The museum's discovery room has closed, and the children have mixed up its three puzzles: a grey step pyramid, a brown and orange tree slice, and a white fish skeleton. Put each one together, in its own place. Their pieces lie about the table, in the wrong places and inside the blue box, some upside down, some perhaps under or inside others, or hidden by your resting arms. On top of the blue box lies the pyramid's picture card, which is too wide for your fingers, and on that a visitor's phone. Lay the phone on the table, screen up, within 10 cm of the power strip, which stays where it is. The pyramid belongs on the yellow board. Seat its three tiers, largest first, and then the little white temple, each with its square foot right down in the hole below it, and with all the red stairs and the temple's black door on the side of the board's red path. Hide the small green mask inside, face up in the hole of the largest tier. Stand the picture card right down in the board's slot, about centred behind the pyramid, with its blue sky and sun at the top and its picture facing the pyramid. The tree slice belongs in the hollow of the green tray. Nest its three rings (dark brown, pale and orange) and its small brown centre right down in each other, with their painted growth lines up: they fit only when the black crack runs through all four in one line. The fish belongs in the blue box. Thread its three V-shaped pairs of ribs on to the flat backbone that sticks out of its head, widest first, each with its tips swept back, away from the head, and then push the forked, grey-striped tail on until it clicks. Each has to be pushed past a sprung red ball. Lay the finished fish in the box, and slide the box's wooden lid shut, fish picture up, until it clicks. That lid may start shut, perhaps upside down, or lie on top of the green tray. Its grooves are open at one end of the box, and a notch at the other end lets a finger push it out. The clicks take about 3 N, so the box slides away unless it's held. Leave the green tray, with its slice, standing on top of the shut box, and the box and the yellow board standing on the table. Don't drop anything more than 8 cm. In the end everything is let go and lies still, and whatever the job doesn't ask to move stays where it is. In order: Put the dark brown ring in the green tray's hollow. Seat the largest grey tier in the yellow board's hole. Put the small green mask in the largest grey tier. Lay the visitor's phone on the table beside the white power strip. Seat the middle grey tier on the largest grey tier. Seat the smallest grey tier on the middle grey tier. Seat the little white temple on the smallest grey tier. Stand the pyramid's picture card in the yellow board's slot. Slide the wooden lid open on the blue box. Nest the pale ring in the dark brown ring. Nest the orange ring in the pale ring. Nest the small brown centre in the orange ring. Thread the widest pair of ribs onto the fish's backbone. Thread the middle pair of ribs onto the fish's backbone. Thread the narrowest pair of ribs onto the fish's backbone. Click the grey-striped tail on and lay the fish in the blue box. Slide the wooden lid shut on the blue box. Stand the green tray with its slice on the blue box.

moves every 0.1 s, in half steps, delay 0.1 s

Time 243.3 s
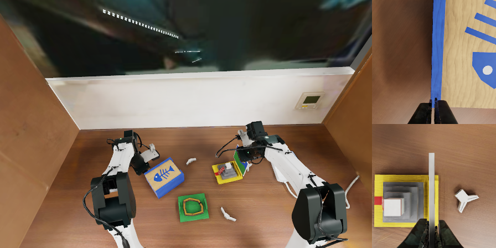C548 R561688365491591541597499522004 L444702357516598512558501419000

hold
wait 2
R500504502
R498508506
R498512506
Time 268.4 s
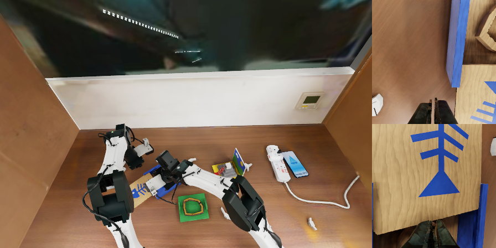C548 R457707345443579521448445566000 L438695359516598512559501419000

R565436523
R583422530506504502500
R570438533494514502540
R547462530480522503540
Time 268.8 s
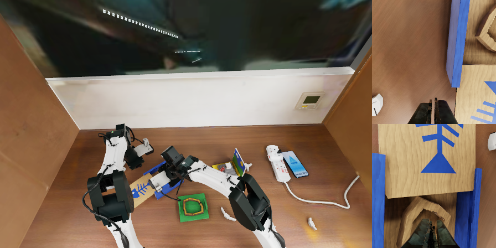C548 R463701347442580518448447567009 L438695359516598512559501419000

R535476520470530503540
R529472519466536506540
R535484514460540504539
R539492516458542502519
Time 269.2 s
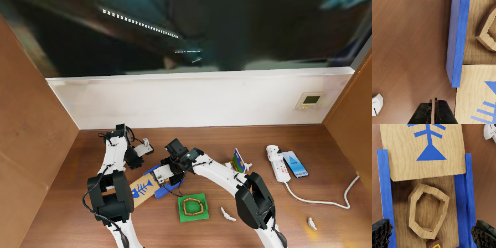C548 R468695347443582512457458580076 L438695359516598512559501419000

R541496514458542502500
R541498514460542502500
R539498512460540500500
R539494510460540500500
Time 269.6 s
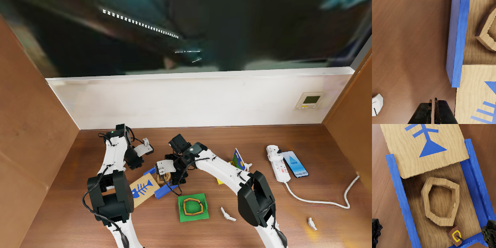C548 R472694346445583504473478594087 L438695359516598512559501419000

R539494510462540500500
R539496510462540500500
R539498510462540500500
R539496510462540500500
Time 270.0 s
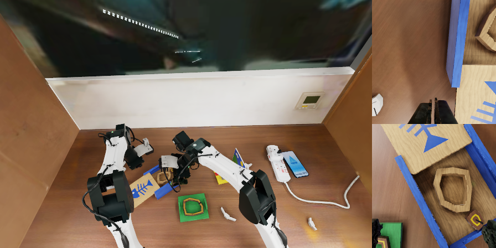C548 R476692344445584496490498600087 L438695359516598512559501419000

R540472506464540502500
R540444506470540505500
R542458502468538503500
R548472496466538500500
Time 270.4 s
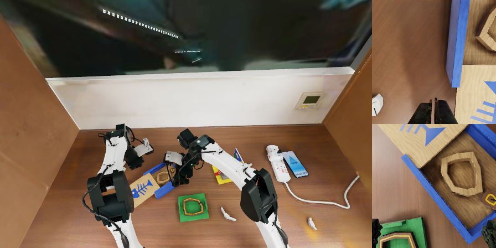C548 R481691343445583488508519598087 L438695359516598512559501419000

R548472494466538500500
R548470494464540500500
R548470492464540498500 L510510492496504500500
R546470492464540498500 L519520485492506498500
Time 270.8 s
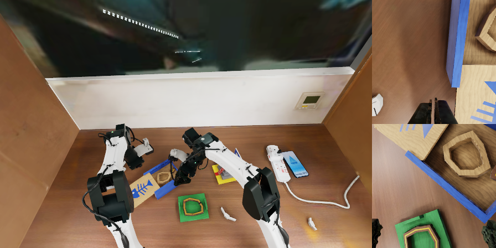C548 R485690341444581482526538589087 L438695359516598512559501419000

R546470492464540498500 L541520482492520500522
R546472492464538498500 L565520479492536500522
R548472492464538498500 L575514485494548506514
R546474490464538496500 L568506493498552510500
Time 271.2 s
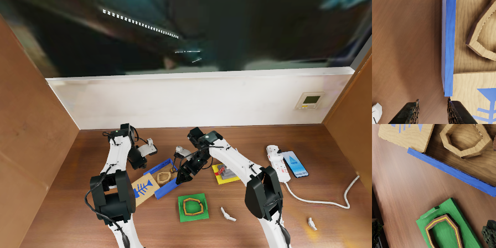C548 R489689339442578475542554573087 L444695359516598510551500414022

R546472490464538496500 L564508493500552510500
R546472490464538496500 L562510493500552510500
R546474490464538496500 L564514491498554510500
R546474490462536496500 L566518491496554510500
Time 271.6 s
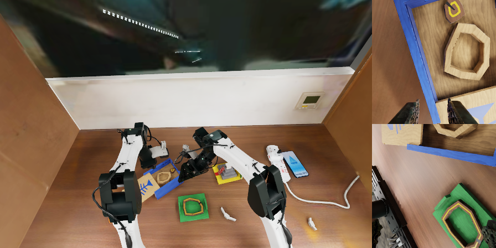C548 R494688338439574470555566551087 L456695359517598507528502404022

R544474488462536496500 L562536491496554508500
R544476488464536496500 L556552489496554508500
R543476486464536496500 L530548493498538504500
R543476486464536496500 L508540498498520500500
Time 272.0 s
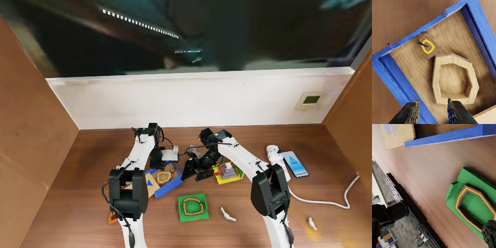C548 R498688336436569466564573526087 L467698358516599502502502400022

R544476488462536494500 L496532492496508500500
R543476486462534494500 L495528488494506500500
R544478488462534494500 L497526486492504500500
R543478486462534494500 L497524486492504500500
